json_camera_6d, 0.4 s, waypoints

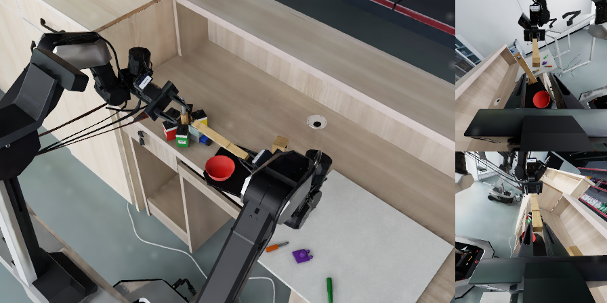R 42 13 1065, -72 -48 50, 62 -77 14, 18. L -121 -96 1174, 75 51 -42, -61 78 -14, 42. Camera 1073, 0 -66 -75
{"right": {"position": [0.042, 0.013, 1.065], "rotation": [-0.322, -0.407, -0.855, 0.618, -0.774, 0.136], "gripper": 0.018}, "left": {"position": [-0.121, -0.096, 1.174], "rotation": [-0.254, -0.355, -0.899, -0.610, 0.781, -0.136], "gripper": 0.042}}

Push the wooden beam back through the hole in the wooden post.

{"right": {"position": [0.028, 0.005, 1.075], "rotation": [-0.329, -0.402, -0.854, 0.616, -0.777, 0.129], "gripper": 0.000}, "left": {"position": [-0.121, -0.096, 1.174], "rotation": [-0.254, -0.355, -0.899, -0.610, 0.781, -0.136], "gripper": 0.042}}
